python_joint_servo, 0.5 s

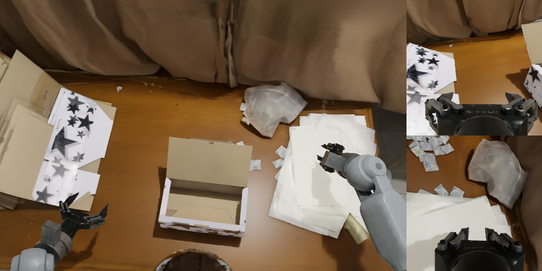R joints -52 25 8 102 -7 -28 -50, 529 -380 124, 56 14 -82, 81 -31 50, 32. L joints 128 -71 -74 -136 -27 30 30, 305 345 159, 79 -21 -57, -27 -96 -2, 102. Camera 8 -13 1321, 42 3 -91, 7 -100 0
right.servo_j([-0.903, 0.431, 0.145, 1.787, -0.123, -0.494, -0.877])
right.gripper.move(0.032)
left.servo_j([2.241, -1.246, -1.290, -2.368, -0.472, 0.516, 0.532])
left.gripper.move(0.102)

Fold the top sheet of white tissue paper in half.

right.servo_j([-0.262, 0.785, -0.283, 1.187, -0.505, -0.165, -1.316])
right.gripper.move(0.030)
